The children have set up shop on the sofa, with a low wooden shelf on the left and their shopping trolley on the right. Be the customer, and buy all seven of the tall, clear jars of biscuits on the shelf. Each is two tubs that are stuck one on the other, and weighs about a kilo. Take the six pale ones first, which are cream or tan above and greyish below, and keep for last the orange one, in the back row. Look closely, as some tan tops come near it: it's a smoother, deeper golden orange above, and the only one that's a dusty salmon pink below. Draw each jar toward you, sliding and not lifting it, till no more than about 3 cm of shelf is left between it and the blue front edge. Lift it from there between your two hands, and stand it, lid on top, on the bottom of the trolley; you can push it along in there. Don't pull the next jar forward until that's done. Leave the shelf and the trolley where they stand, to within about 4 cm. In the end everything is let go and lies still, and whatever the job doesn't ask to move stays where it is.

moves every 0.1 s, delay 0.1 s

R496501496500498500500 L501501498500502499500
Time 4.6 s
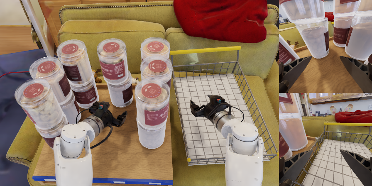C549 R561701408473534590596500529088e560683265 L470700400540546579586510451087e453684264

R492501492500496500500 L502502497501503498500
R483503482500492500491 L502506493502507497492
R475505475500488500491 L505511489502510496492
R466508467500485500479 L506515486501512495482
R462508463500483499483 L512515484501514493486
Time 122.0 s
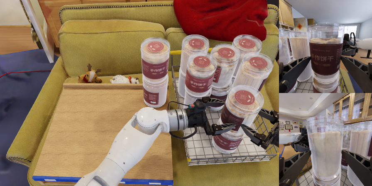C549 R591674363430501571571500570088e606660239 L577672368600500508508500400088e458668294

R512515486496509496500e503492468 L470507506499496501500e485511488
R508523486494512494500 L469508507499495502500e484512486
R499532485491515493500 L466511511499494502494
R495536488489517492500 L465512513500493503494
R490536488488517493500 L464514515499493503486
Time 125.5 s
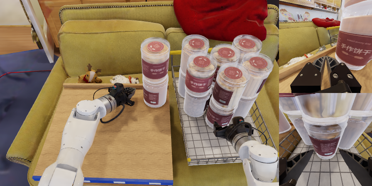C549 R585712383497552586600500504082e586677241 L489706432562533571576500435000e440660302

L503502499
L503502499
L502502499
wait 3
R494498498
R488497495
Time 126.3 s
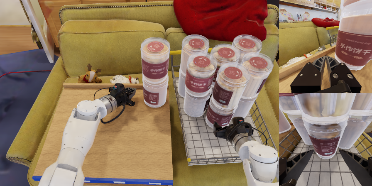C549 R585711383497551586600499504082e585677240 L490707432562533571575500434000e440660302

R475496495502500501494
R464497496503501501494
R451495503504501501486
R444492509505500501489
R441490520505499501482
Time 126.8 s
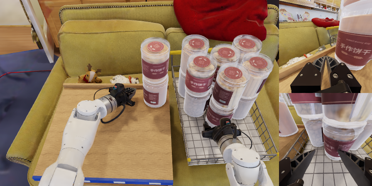C549 R567708384499546589600499502066e576681241 L490707432562533571575500434000e440660302

R442490527504499501487
R444490533505499501480
R446491535505499501486
R456497538504499500477
R465499541504499500483
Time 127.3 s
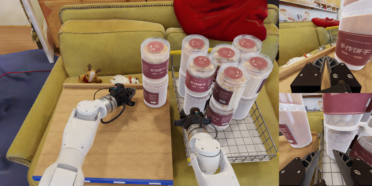C549 R542705401498539592600500503034e563684255 L490707432562533571575500434000e440661302

R480502539504500500476
R489504535503500500484e484494529
R497505524501500500483
R500503516501500501490
R501501508
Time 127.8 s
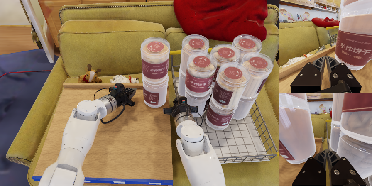C549 R537707415497534594600500503000e557682267 L490707432562533571575500434000e440661302

R500501502
hold
hold
R495499504 L505500502499499500500
R491499509 L510500504499498500500
R483499517 L521498507500496500500
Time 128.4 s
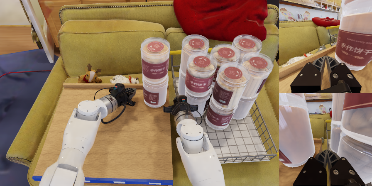C549 R536707418497534594600500503000e555681271 L491708432561534572576499436000e442661302

R478499523 L527497509501495500500
R475499521500498500500 L531497504
R477498517500497499500 L526500501499498500500
R481500507500495499500 L517500495499499500500
R482499500500492500500 L515498489500502500500
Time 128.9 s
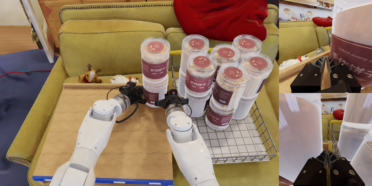C549 R526707426494534594600500506000e552678278 L502707434556534575580500441000e447663300

R488500489500490500500 L510500480500504500500
R486500481500488500500 L510499473500505499500
R485500474500486501500 L509500467500506499500
R484500470500485501500 L508500464500506499500
R484499466500486501500 L508499461500506499500
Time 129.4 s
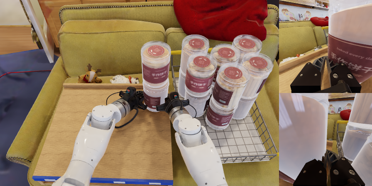C549 R525707418479534591597499523000e560680273 L501707424558535573578501438000e441670291

R483499464500486501500 L508499459500506498500
R483500462500487501500 L507499457500505498500
R483500461500489501500 L507499456500504499500
R483500458499492502500e510505469 L507499455500503499500e493516461
R483500456499493502500 L507498455500503498500e495514461
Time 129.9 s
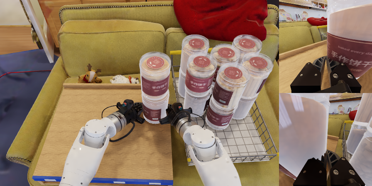C549 R523707402465535587593498538000e570681260 L499707405560535572576502435000e434678275

R483499455500494502500 L507498453499504498500
R484500454500494501500 L507499452499504499500
R484500454499494501500 L507499452500504498500
R485500454499495502500 L507499452500503498500
R484499453499495502500 L507499451499503498500
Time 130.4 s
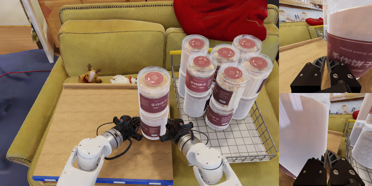C549 R520707382461535585590498543000e575681243 L497707385562534571575502434000e428681256

R484499451499494502500 L507499450499504499500
R485499452500494502500 L507499450499504499500
R485500452500495502500e505490462 L506499450499504498500e495494458
R486501455499495502500e503489464 L506499453499503498500e497493460
R487501458498495502500 L506499456499503498500
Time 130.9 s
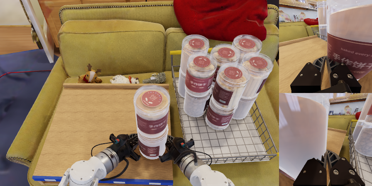C549 R517707362456534583588498547000e579677227 L495707364563535570574501433000e424679237

R488500463499495501500 L506499462499503499500
R488500466499496501500 L506500466499503499500
R490500472499496502500 L506499471500503499500
R490499475499495502500 L505499474500504498500
R493498483499490501500 L503498481499505498500
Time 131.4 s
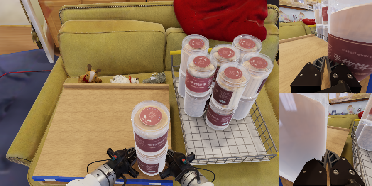C549 R516707349453534581586499551000e583672218 L494707351564534569573501431000e420674226

R495497489500485501500 L500497486499507499500
R500495497501481502500 L496493492501509499500
R505493501501479502500 L492492496502509498500
R515482499503482502514 L484482494503508497514
R523473495505487503506 L478472489504507497506
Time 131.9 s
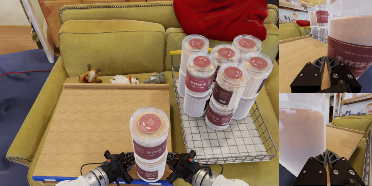C549 R516702345428530562565501576004e594667222 L491703346575530559562499422003e415671224

R522461485505490505540 L479460482505508495540
R519453478505491507538 L483451476506509493538e491486484
R506446476506491509540e505488485 L493445477507509492540e498491486
R497445477506491510540e499495489 L503441479507508490540
R490443485506492511537 L511441486507508490537
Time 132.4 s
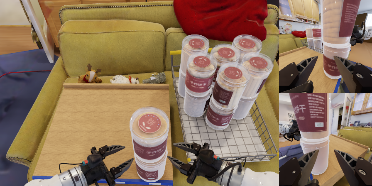C549 R521677335414513550550501586067e601660222 L486677335586513549549499413065e410666221

R487445492506493510521 L514444491506508490522
R489459497504494507506 L511458498505506493507
R492473500503496504500 L507471502504504497500
R496487501 L504485502
R497496500 L503493500
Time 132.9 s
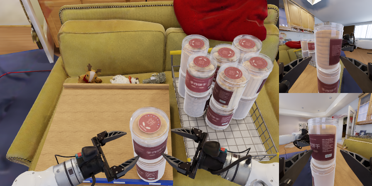C549 R516659333410500543543499590087e601661223 L490659334591500542542500409087e409667223

L501499499
hold
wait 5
R498500501 L503499501
R496500502 L505499502
R490500503 L511500504
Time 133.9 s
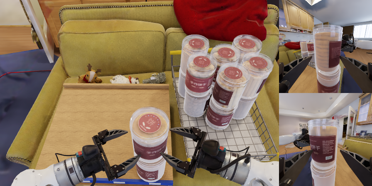C549 R515659334410500543543500590087e601661225 L491659334591500541541500409087e409667225

R485500504 L515500505
R484499502 L517499503
R485499501 L516499502
R488497498 L513497499
R490494497 L510494497
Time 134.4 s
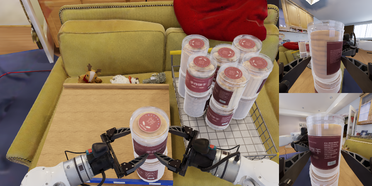C549 R509660335410500544544500590088e600663227 L498659336591501542542500409088e410669227

R492484495 L508485495
R492474493 L508475493
R493463493502498501500 L509463492502502498500
R493458493502498501500 L508459493502503498500
R493465492502497502500 L508466492502503498500
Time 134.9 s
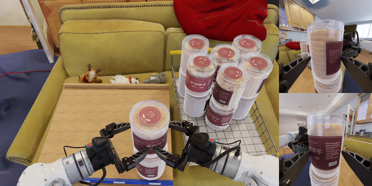C549 R509651336411503546546502589088e601662229 L498650337590502544544498410088e410669229

R493473491503497502500 L508474491503503499500e503505507
R493484491502497501500 L508485491502503499500e504504503
R493489491502497501500 L508489491502503498500
R493492491502497502500e497504501 L508492491501503498500
R493492491501497502500e496504500 L508493491501503498500
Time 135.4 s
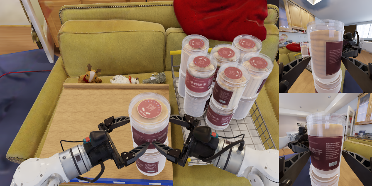C549 R509646336411502546546501589088e602662230 L498646337590502544544500410088e410670231

R493492491501497501500 L508493491501503498500
R493492491502497501500 L508493491501503498500
R493492491502497502500 L508493491501503498500
R493492491502497502500 L508493491501503498500
R493493491501497502500 L508493491501503498500
R493493491501497502500 L508493491501503499500
R493493491501497502500 L508493491501503499500
R493493491501497502500 L508493491501504498500
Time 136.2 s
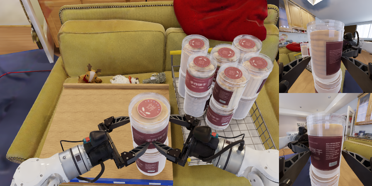C549 R509646337411502546546501589088e601663230 L498645337589502545545499411088e410670231

R493493491501497502500 L508493491501504498500
R493493491501497501500 L508493491501503498500
R493493491501497501500 L508493491501503498500
R493493491502497502500 L508493491501503498500
R493493491502497502500 L508493491501503498500
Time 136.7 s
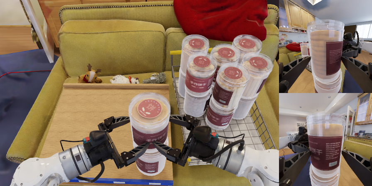C549 R509646337411502546546501589088e601663230 L498645337590502544544499410088e410670231

R493493491501497502500 L508493491501503498500
R493493491501497501500 L508494491501503498500
R493493491501497501500 L508494491501503498500
R493493491501497502500 L508493491501503499500
R497493493501497502500 L513493493501504499500
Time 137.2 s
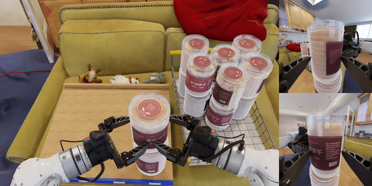C549 R509646336411502546546501589088e601663230 L498646337590502544545499410088e410671233

R502493495501498502500 L517493495501505498500
R515493500502500501500 L530493500502506498500
R525493503502501501500 L541494504501508498500
R536493508501503501500 L551493509501509498500
R542493511501503502500 L558493512501510498500
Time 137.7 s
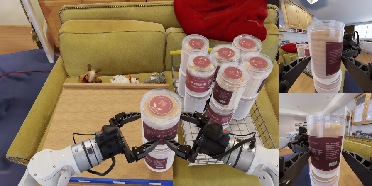C549 R522646341414503551551501586088e602662228 L510646342592502539539499408088e413674245

R545492512502504502500 L561493513501510499500
R546492513502504501500 L562493513501510499500
R547492514502504501500 L562492514501510498500e537507553
R546492514502504501500e501502507 L562493514501511498500e541503550
R546491515502504501500e501502509 L562492514501510498500
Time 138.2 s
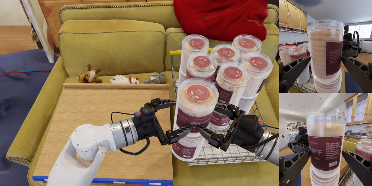C549 R549646350420502560560501580088e604660228 L537646352596502528528499404088e427677270

R546492515502504501500 L562492514501510498500
R546495515502504501500 L561493514501510498500
R545497516502504501500 L561495513501510498500
R541502515502504500500 L557501512501509498500
R539507514502503500500 L554505510501509498500
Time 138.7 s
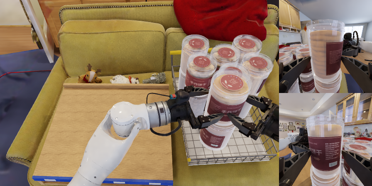C549 R575647359428501569569501572088e606659233 L564648363599501516516499401088e445673288

R527519509501502500500 L542516505501507499500
R517526506e495507509 L532523501501506499500
R504533502e492511507 L519530496500504499500
R497534500 L512531493
R493530497 L508527491500503498500
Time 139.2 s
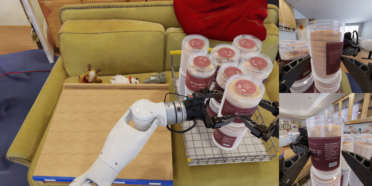C549 R586662363430502572572500570088e605660237 L575663367599502511511500401088e455669294

R493527497 L508524491500503498500
R494518498 L508515492e511504495
R495514498 L507510492e510503495
R499507497 L504502494
R502505496 L500499496
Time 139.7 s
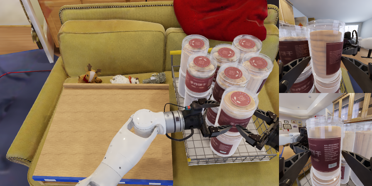C549 R586672362430501571571500570088e603663238 L575674366600501510510500400088e456671292

R509503492 L492498497
R514502489 L484499499
R521499482 L473499499
R525497478e510486485 L469499496
R526496477e511483484 L467498496
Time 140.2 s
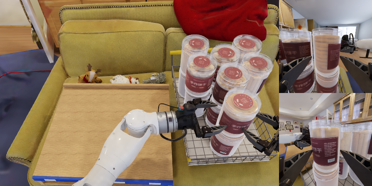C549 R593672355429499570570500571088e605661237 L566671365600499508508500400088e451672291

R523498477 L469497495
R517499483 L477498497
R512499489 L485500498
R506499495e505492494 L493501498
R503500498e504493496 L498501499
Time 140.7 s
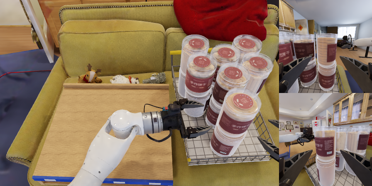C549 R600670348429500570570500571088e608656233 L556670364600500508508500400088e444673288

R500503499
R499502499
hold
hold
hold
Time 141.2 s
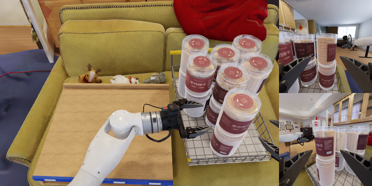C549 R600671348429501570570500571088e609655232 L556670364600500508508500400088e443673288

hold
hold
hold
hold
hold
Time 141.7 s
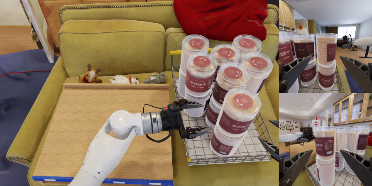C549 R600671348429501570570500571088e609655232 L556670364600500508508500400088e443673287

hold
hold
hold
hold
hold
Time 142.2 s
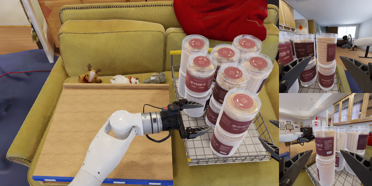C549 R600671348429501570570500571088e609655232 L556670364600500508508500400088e443673287

done
